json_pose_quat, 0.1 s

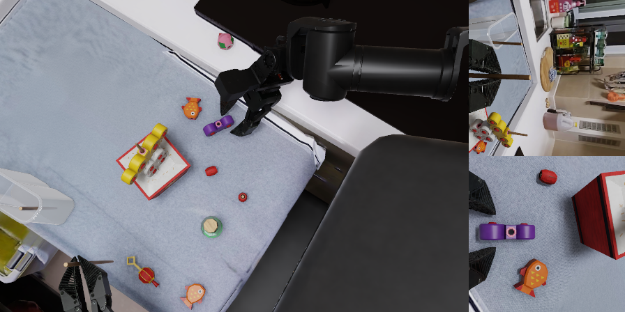R 347 -209 13, 25 43 -87, 86 -50 0, 44. L 369 177 259, 81 -56 -18, -57 -82 -1, 5. Camera 176 27 926, 12 -19 -97, -84 -55 0
{"right": {"position": [0.347, -0.209, 0.013], "rotation": [0.129, -0.837, -0.481, -0.225], "gripper": 0.044}, "left": {"position": [0.369, 0.177, 0.259], "rotation": [0.191, 0.731, -0.233, 0.612], "gripper": 0.005}}

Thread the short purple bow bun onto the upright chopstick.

{"right": {"position": [0.348, -0.209, 0.013], "rotation": [0.127, -0.836, -0.482, -0.229], "gripper": 0.000}, "left": {"position": [0.369, 0.178, 0.259], "gripper": 0.000}}
